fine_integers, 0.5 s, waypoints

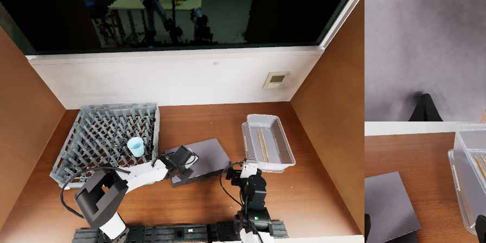R 236 -280 146, 93 -12 -36, -12 -99 0, 92. L 259 -35 58, 29 -33 -90, -74 -67 0, 0. Camera -62 -15 852, 63 -1 -78, -4 -100 -2
23556,-27961,14574,25272,-1569,17349,9153,25918,-3479,5782,26466,-11665,6099,0

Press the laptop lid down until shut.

23566,-28011,14650,25291,-1561,17327,9275,24527,-3224,2782,26218,-11661,6343,0
